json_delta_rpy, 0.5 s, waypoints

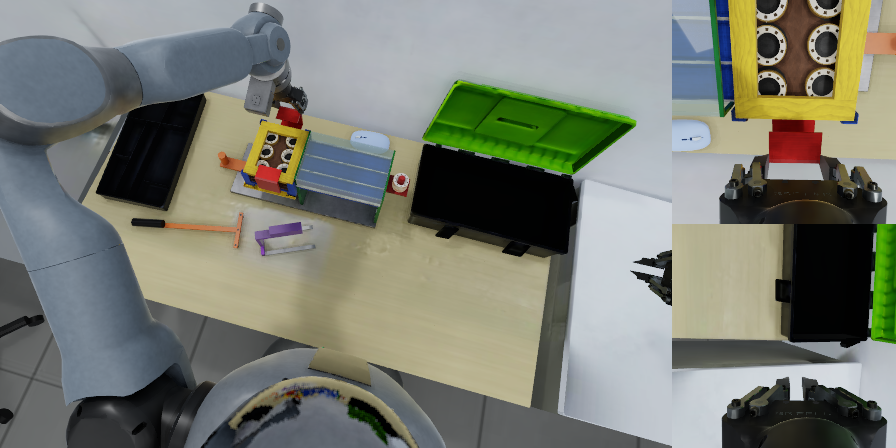R 394 -477 271, 34 0 -94, 94 1 34, 14. L 628 255 150, 26 0 -97, 0 100 0, 54. Camera 124 8 948, 30 8 -95, 25 -97 0

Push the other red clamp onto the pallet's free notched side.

{"right": {"position": {"x": 0.0, "y": -0.1, "z": 0.0}, "rotation": {"roll": -0.1, "pitch": 0.0, "yaw": 0.0}, "grip": 0.14}, "left": {"position": {"x": -15.8, "y": 0.0, "z": 1.2}, "rotation": {"roll": -0.1, "pitch": 0.0, "yaw": 0.1}, "grip": 0.12}}
